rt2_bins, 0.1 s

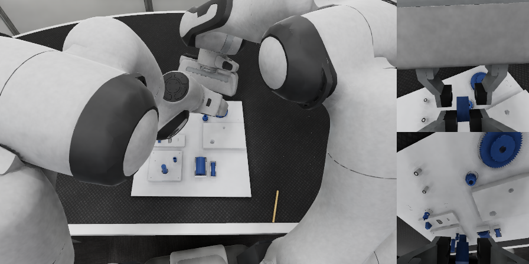R 516 -78 137, -54 30 -79, -50 -87 1, 26. L 493 -63 144, 46 -27 -85, -50 -86 0, 11. Camera -11 13 809, 51 -8 -86, -14 -99 0

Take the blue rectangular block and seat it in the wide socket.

0 133 125 136 128 128 128 172 128 128 128 128 128 128 255
